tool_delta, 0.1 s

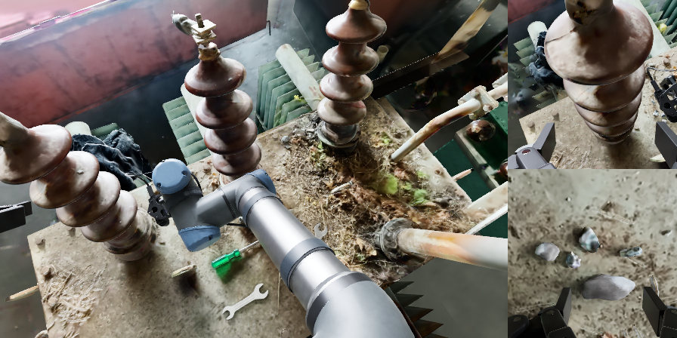R -161 834 208, 0 100 0, -45 1 89, 65. L -393 425 110, -4 87 48, 100 2 4, 87. Camera 857, 2 92 39, 100 -2 0

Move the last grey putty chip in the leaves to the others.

R499501482500500500477 L500500500500500500501
